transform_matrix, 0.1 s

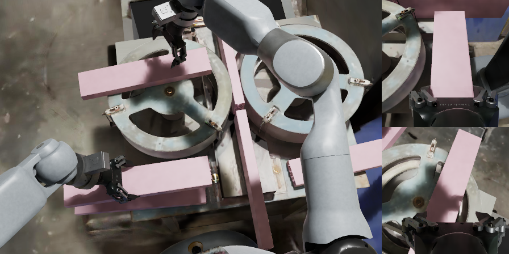R 670 -81 211, 3 33 -94, 97 22 11, 101. L 339 102 160, -13 -50 -86, -98 19 4, 83. Camera 98 28 1255, 30 -10 -95, -33 -94 0
right matrix: -0.247 0.968 0.032 0.670 0.917 0.223 0.331 -0.081 0.313 0.111 -0.943 0.211; gripper: 0.101
left matrix: -0.143 -0.981 -0.133 0.339 -0.844 0.192 -0.500 0.102 0.516 0.041 -0.855 0.160; gripper: 0.083

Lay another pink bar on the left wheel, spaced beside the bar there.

right matrix: -0.379 0.925 0.038 0.668 0.898 0.357 0.258 -0.110 0.225 0.132 -0.965 0.204; gripper: 0.102
left matrix: -0.145 -0.982 -0.120 0.366 -0.838 0.187 -0.512 0.084 0.526 0.026 -0.850 0.174; gripper: 0.042
